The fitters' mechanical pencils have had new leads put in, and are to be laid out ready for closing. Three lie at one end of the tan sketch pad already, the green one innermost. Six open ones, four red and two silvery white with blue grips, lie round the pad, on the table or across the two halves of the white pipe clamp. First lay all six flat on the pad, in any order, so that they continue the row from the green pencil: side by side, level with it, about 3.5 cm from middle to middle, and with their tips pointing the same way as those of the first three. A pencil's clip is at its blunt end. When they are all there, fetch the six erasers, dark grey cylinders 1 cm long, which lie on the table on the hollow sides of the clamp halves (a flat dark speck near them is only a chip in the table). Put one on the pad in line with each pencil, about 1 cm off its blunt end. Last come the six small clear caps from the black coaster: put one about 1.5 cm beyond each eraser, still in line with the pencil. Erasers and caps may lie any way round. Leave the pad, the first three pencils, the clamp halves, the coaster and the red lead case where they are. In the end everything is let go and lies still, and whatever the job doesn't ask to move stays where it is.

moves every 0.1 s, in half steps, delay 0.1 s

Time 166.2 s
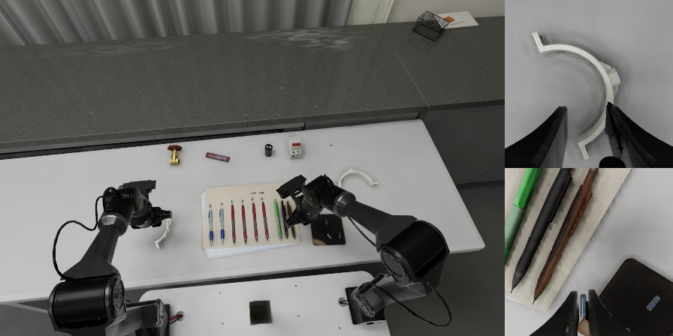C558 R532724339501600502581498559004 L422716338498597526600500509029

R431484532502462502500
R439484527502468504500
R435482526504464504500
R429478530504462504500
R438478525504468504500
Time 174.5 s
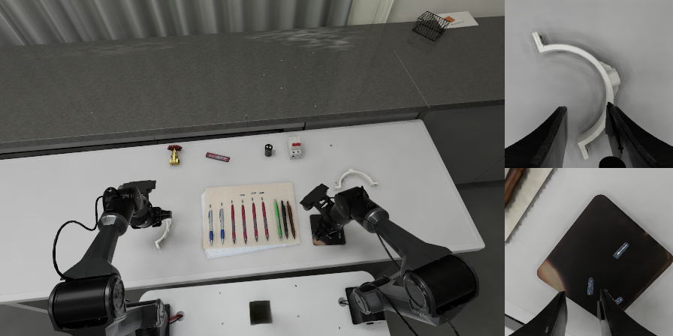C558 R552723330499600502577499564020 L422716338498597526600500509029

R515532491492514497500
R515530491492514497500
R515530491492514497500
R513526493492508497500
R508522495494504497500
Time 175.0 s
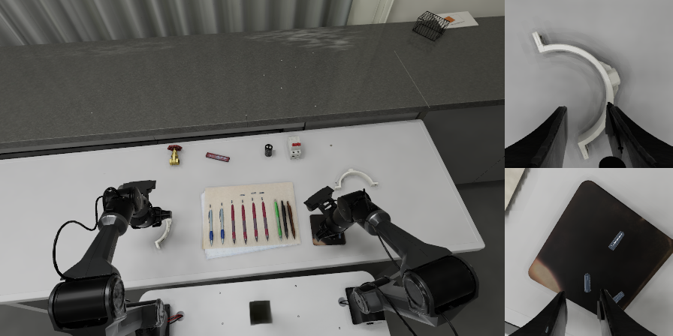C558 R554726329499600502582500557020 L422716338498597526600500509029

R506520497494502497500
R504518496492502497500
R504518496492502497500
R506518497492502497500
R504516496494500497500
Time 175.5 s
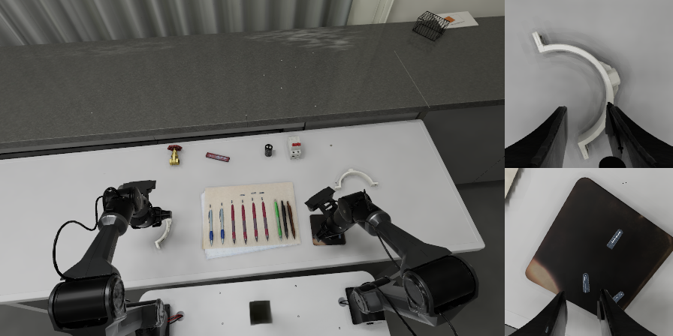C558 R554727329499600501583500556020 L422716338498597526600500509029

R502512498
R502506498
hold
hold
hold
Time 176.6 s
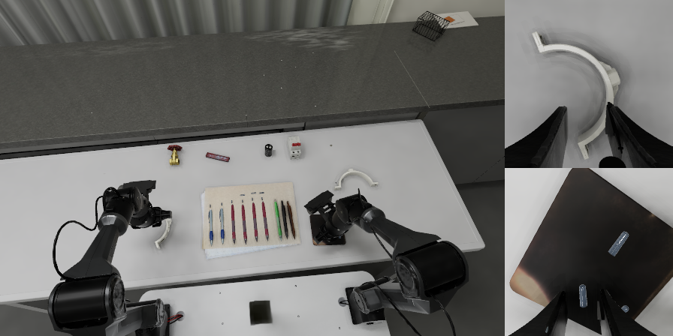C558 R555733328500600499583500556020 L422716338498597526600500509029

R498510502
R500506502
R500506502500498500495
R498506502500498500495
R498506500500500500491
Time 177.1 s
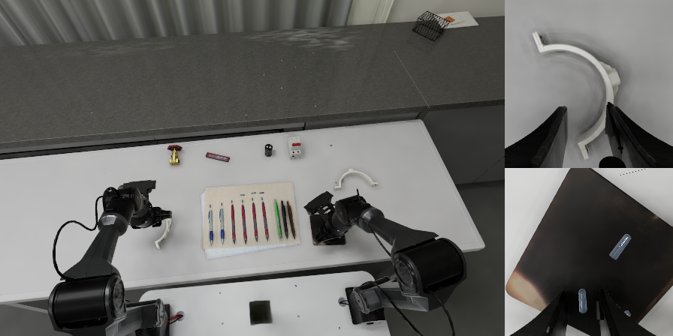C558 R555734328500600499582500557017 L422716338498597526600500509029

R500506500500500500492
R500506500500500500493
R502506502500502498495
R504506502500502498495
R504506502
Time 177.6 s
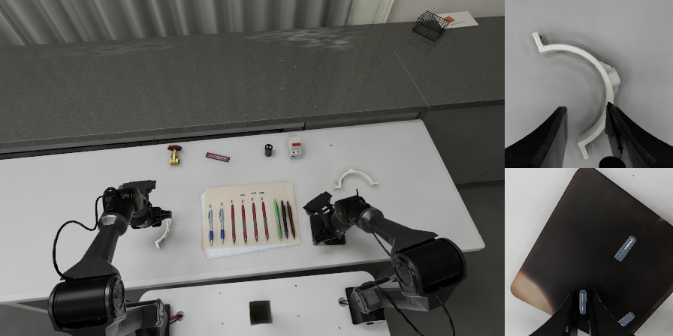C558 R554734328500600499582501557004 L422716338498597526600500509029

R504506502
R504506502
R504494502500500498505
R504482502
R504470502
R504460502
R483446509504488500500
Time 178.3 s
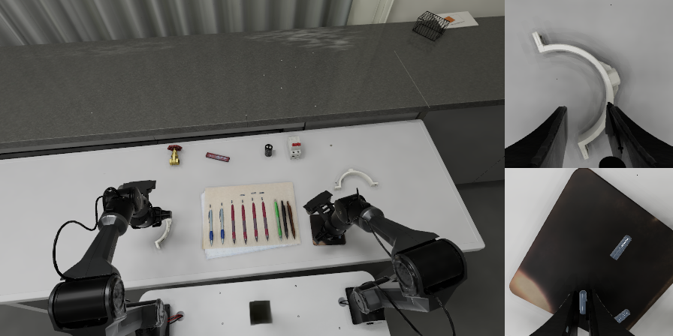C558 R555733329501600499582500557004 L422716338498597526600500509029

R464436519506476503500
R439446529506468503500
R427460534506468503500
R421474533504472502500
R419482535504472502500
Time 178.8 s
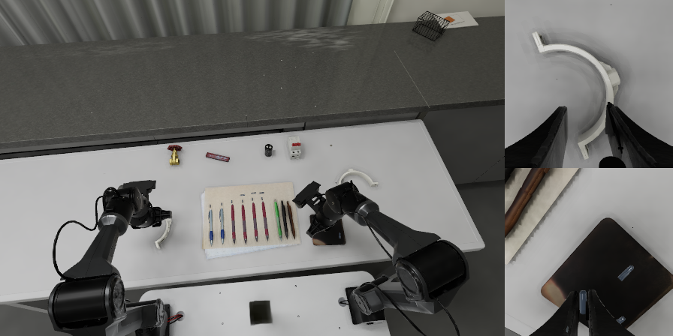C558 R544724334500600502570499571004 L422716338498597526600500509029

R419486535504472502500
R419486535504472502500
R416486537506474503500
R414484537506472503500
R416482537506472503500
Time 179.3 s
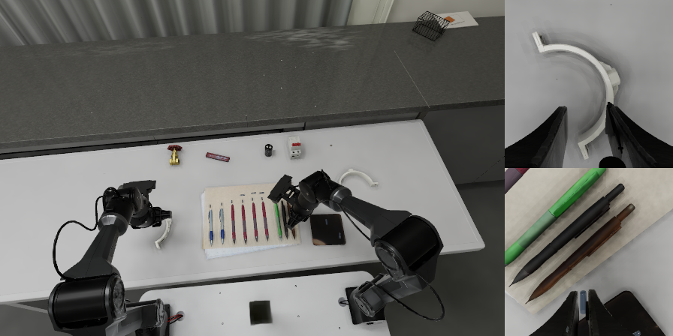C558 R530724341499600503558498582004 L422716338498597526600500509029

R416480537506472503500
R416476537508472503500
R418474537508472505500
R416472537508472505500
R416470537508472505500
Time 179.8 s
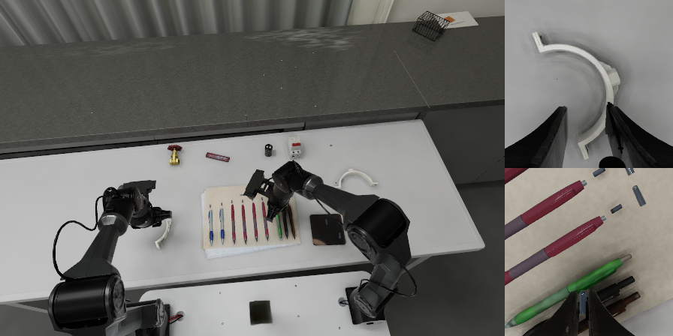C558 R512724350498600505539497592004 L422716338498597526600500509029

R417468535508472505500
R415464535509472507500
R413460535509470507500
R415456535509472507500
R419454531509472509500
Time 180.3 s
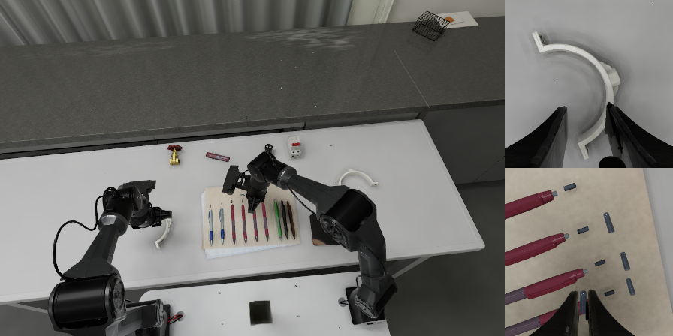C558 R497725358497600506523495597004 L422716338498597526600500509029

R427452528509476509500
R438450523509478509500
R446448517509482509500
R455446512507486511500
R467444505507490511500
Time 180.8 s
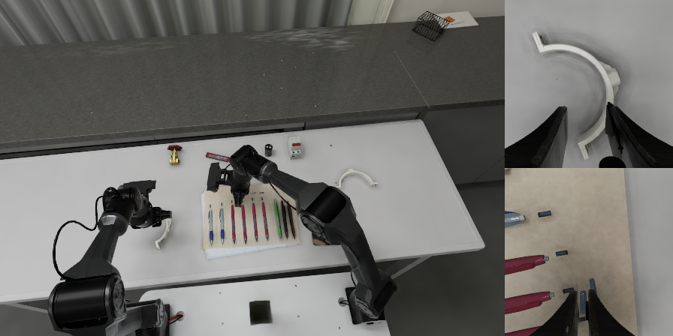C558 R485726364496600507507493600004 L422716338498597526600500509029

R474448504507490511500
R474452502507488511500
R472454502507486511500
R472454502507486511500
R472452502507486511500
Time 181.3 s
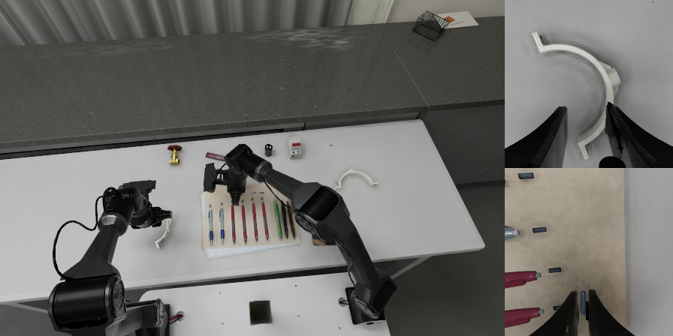C558 R482729366496600507499493600004 L422716338498597526600500509029

R472450502507486513500
R474446500507490513500
R478442498507494513500
R482440498507498513500
R482438496507498513500
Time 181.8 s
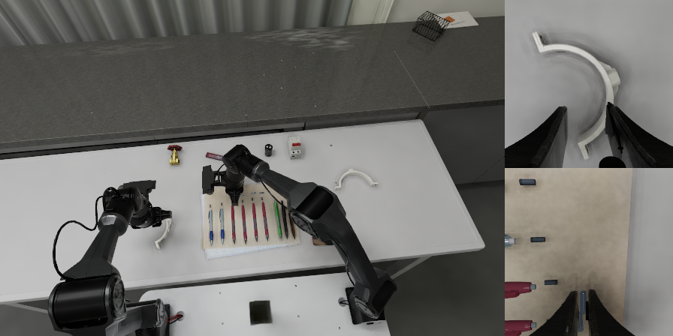C558 R481730366495600507494493600004 L422716338498597526600500509029

R482438496507498513500
R482438496507498513500
R486442499507498511500
R490454499505500508500
R496474500
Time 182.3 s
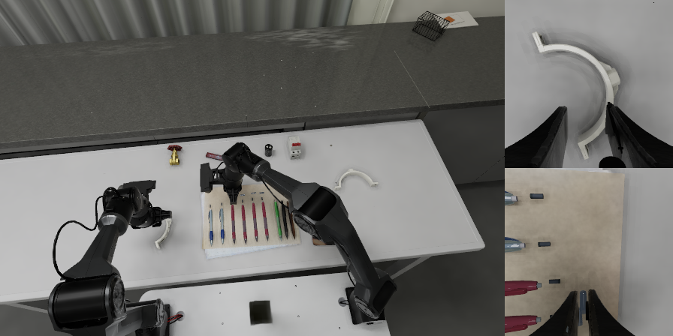C558 R479725366491599509493491599004 L422716338498597526600500509029

R498492500
hold
hold
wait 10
R502532498497500494500
R504560496491500487500
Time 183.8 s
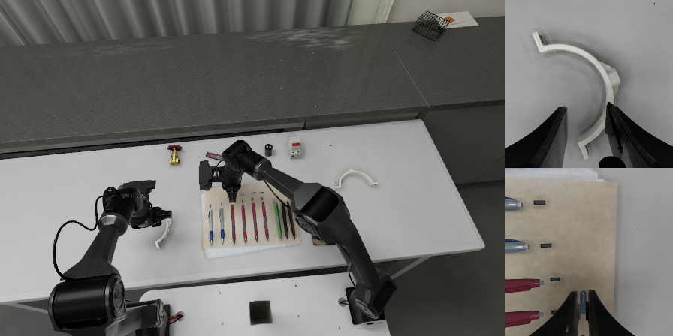C558 R478723366490599509494490599004 L422716338498597526600500509029

R504566496491500489500
R506558497493498491500
R504534500
R504518502
R504510502
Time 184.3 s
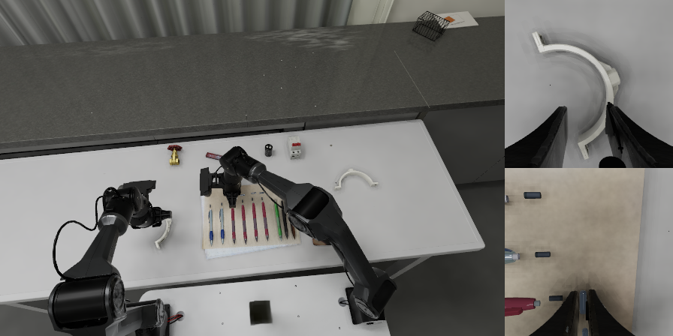C558 R479733365495600504494496600004 L422716338498597526600500509029

R504506502
R504504500502498500514
R504504500502498500509
R504504500
R506504499
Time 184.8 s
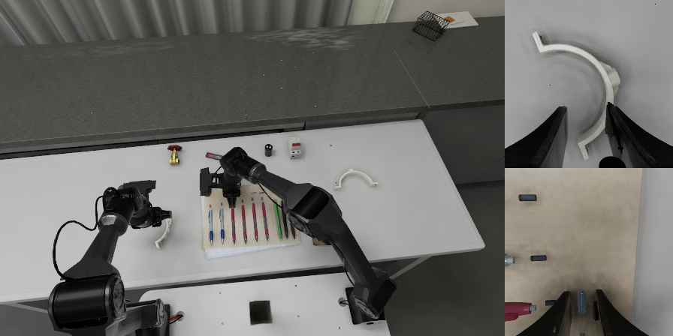C558 R478733366494600505494494600014 L422716338498597526600500509029

R506504499
R506504501
R506504501
R504490500
R504478500
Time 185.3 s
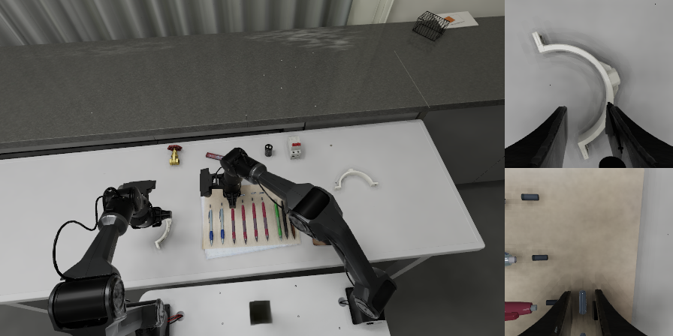C558 R478733365494600506493494600013 L422716338498597526600500509029

R504466500502502502500
R502456502504502504500
R516452499504518504508
R533454495502532504508
R555468487498546502500
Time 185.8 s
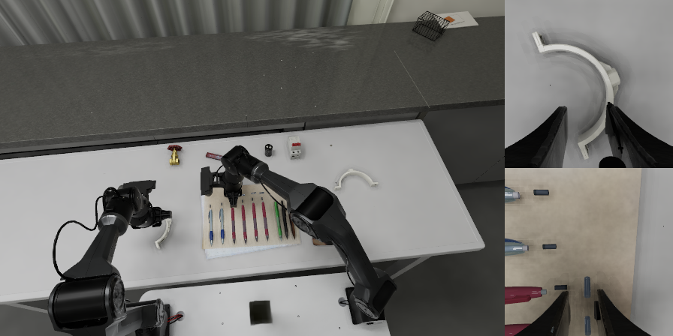C558 R480729364494600505496495600018 L422716338498597526600500509029

R567480488498550502500
R575486486500552502500
R580490485500552502500
R553490495502536502500
R553492495502536502500
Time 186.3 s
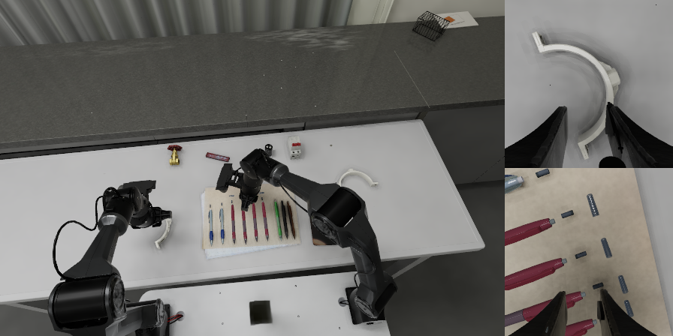C558 R495726358497600504528497596020 L422716338498597526600500509029

R559494491502538502500
R547496494502532502500
R555498495500534502500
R563500491500538500500
R549500494500532500500
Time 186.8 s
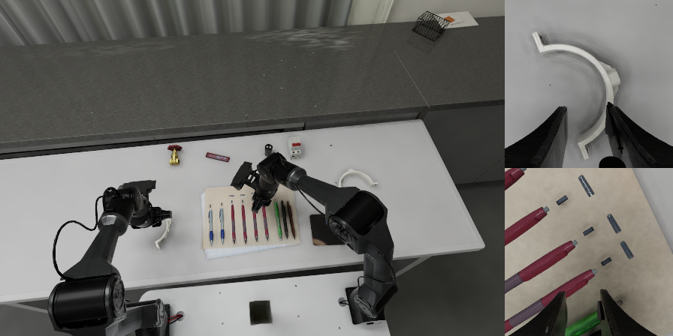C558 R508724354498600503551498586020 L422716338498597526600500509029

R553502491500534500500
R563502489500538500500
R551504494500530500500
R557504493500534500500
R563506489498538500500
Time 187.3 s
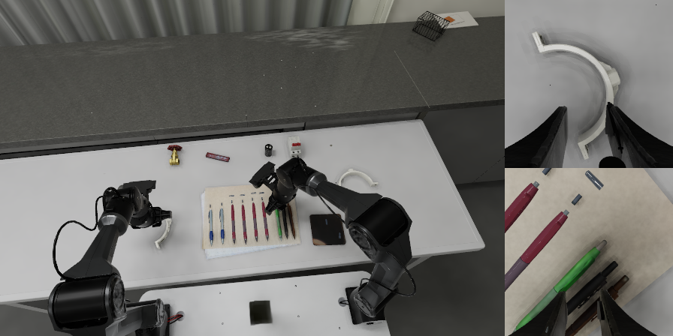C558 R519723351498600503567499574020 L422716338498597526600500509029

R551506492498532498500
R555508493498534498500
R563508489498538498500
R553508493498530498500
R559510491498534498500
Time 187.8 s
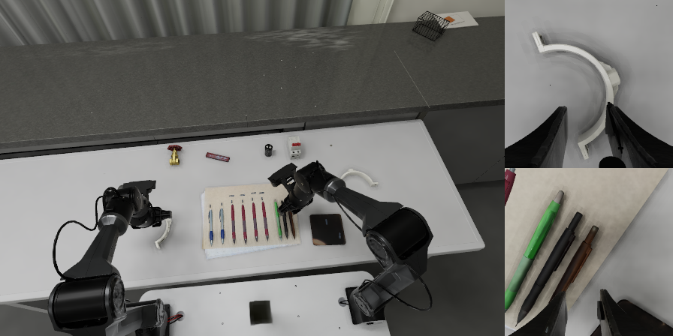C558 R532723346499600502584500554020 L422716338498597526600500509029

R565510488496536498500
R553512493496530498500
R555512491496532498500
R557512489496532498500
R553512489496530496500
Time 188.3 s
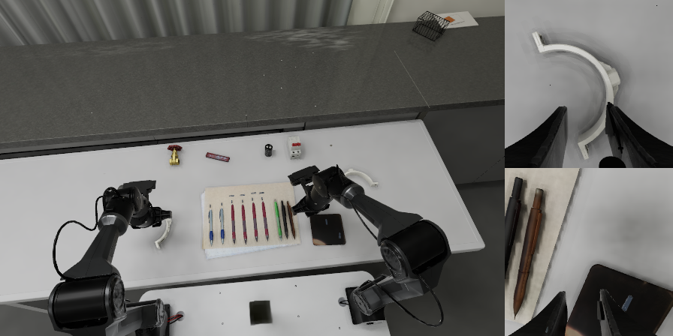C558 R543722343499600502594501535020 L422716338498597526600500509029

R549516492496530496500
R541520496496528496500
R539522495494526497500
R532520497494522497500
R522518500496514498500
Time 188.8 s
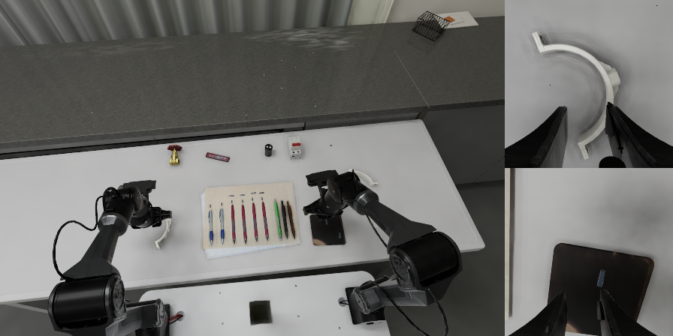C558 R551723340499600501598501517020 L422716338498597526600500509029

R514522503496514498500
R510526503496516498500
R510528503494520497500
R512532503494522497500
R512532503494522495500
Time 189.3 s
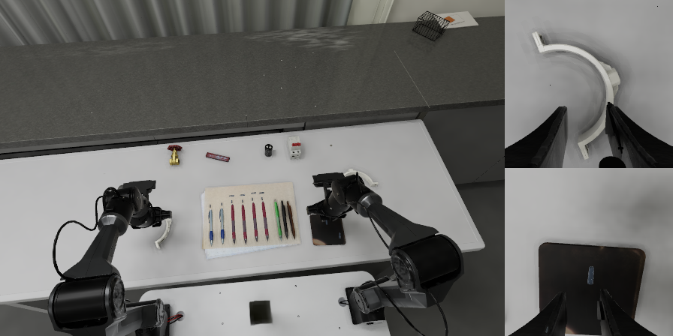C558 R553724339499600502600501507020 L422716338498597526600500509029

R510530503494514495500
R508526505492508495500
R506522505492504495500
R506520505492502495500
R506520505494502495500
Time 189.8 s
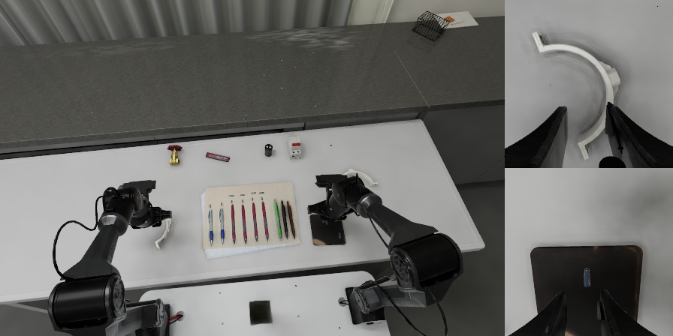C558 R553726339499600502600501501020 L422716338498597526600500509029

R506520505494502495500
R504514504
R502508504
R500502504
hold
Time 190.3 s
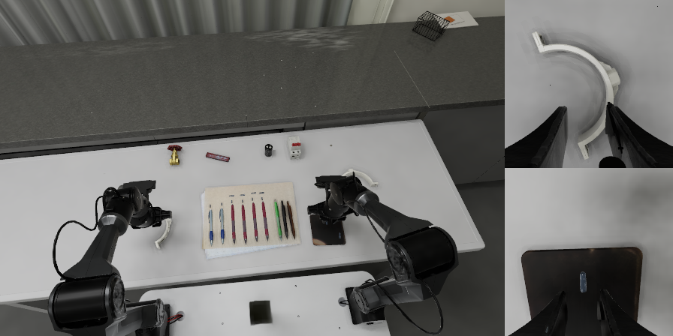C558 R554728339501600499600499500020 L422716338498597526600500509029

hold
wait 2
R500512500
R500526502
R500534500
R500536496
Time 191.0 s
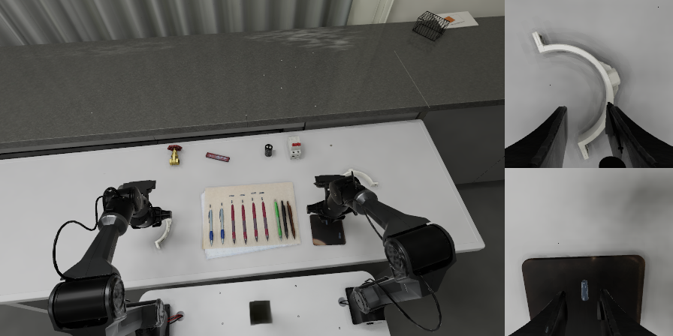C558 R554731341501600500600499500020 L422716338498597526600500509029

R503530494
R503524494
R503514494
R503508492
R503508492498500500495
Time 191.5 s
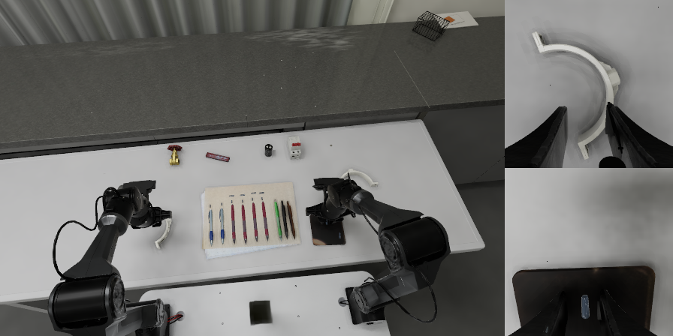C558 R554734341501600500600499500020 L422716338498597526600500509029

R503506492498500500495
R503508492498500500491
R505508490498500500492
R505506490496500500494
R505506490496500498495
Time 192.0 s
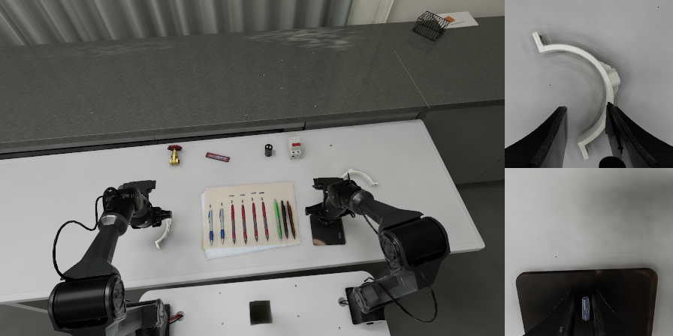C558 R553734341500600501600500500006 L422716338498597526600500509029

R507506489496498498495
R507506489
R505506488
R505506490
R505494490496500500505
R505480490
R505470490
R503458494
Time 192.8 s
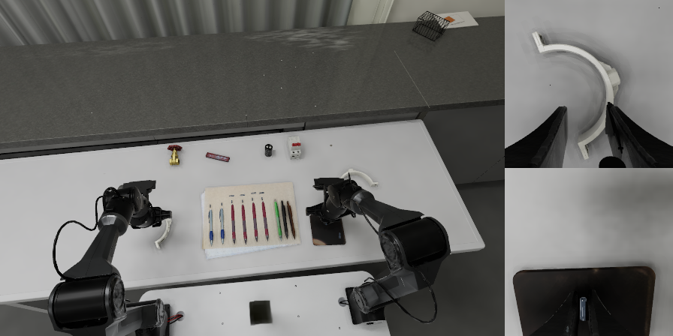C558 R554734340500600499600500500004 L422716338498597526600500509029

R485446507504484500500
R471436516508468503500
R444444521508456503500
R422452525508452505500
R434466520506466505500
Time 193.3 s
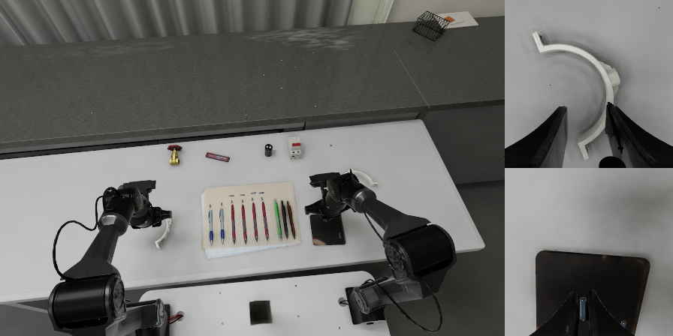C558 R551726341501600500599499515004 L422716338498597526600500509029

R428476520506468505500
R420482519506466505500
R426484518506470505500
R422482521505468506500
R416482523505466506500
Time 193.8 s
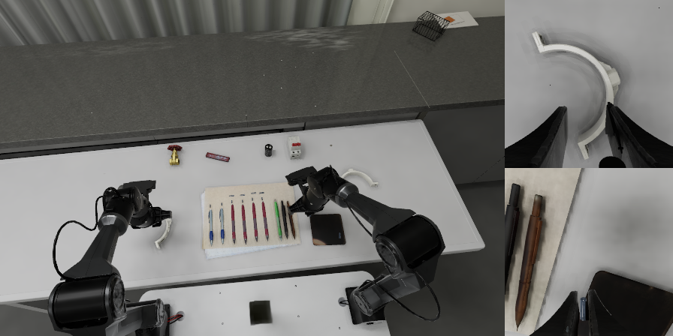C558 R538724345501600502592499538004 L422716338498597526600500509029

R426482520505470506500
R420480519505468506500
R412478520505464506500
R422478517505470506500
R418476517507466507500
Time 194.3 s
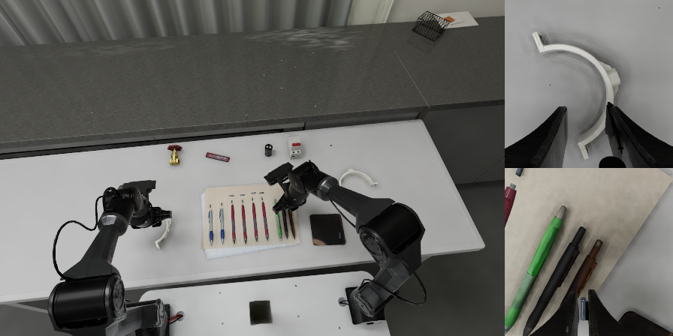C558 R523725350499600503580498560004 L422716338498597526600500509029

R412476518507464509500
R424474517507470509500
R418472517507468509500
R410468516507464509500
R420468515507470509500
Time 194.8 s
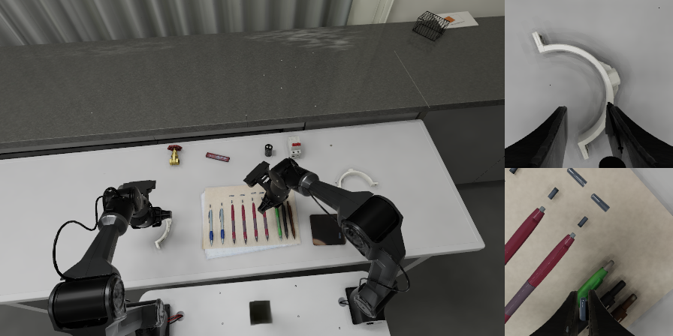C558 R512725353498600505567498574004 L422716338498597526600500509029

R416466515507466511500
R410462516507464511500
R420460515507468511500
R417458513507466511500
R408456514509464511500
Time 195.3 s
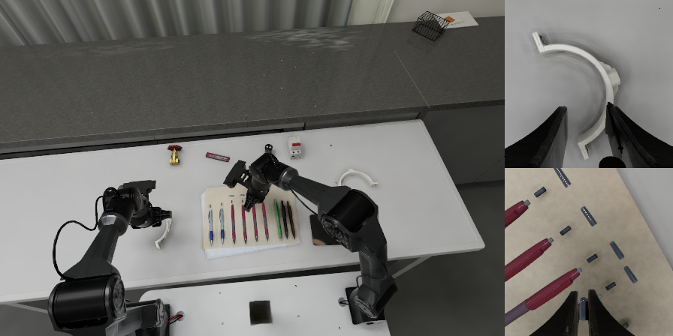C558 R498726357496600506548497588004 L422716338498597526600500509029

R419456511509470513500
R415452511509466513500
R413448510509466513500
R419446511509468513500
R425444506509470515500
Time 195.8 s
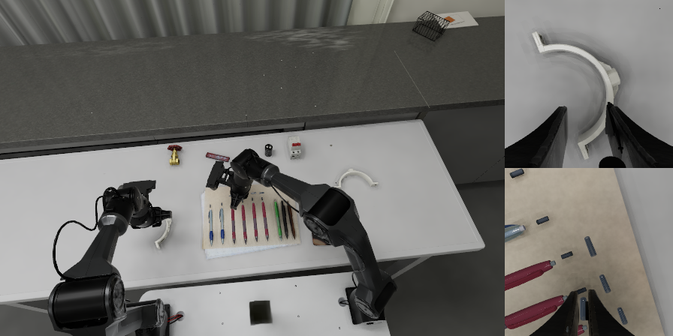C558 R485727361494600506527495596004 L422716338498597526600500509029

R433444504509472515500
R438442503509474517500
R444440501509478517500
R452440498509482515500
R458442496507482515500
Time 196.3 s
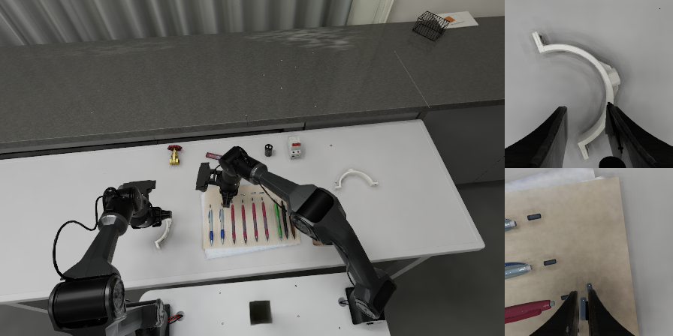C558 R476728364491599507510494599004 L422716338498597526600500509029

R462446495507480515500
R464450495507478515500
R464450495507478515500
R464450497507480515500
R466442495507486517500
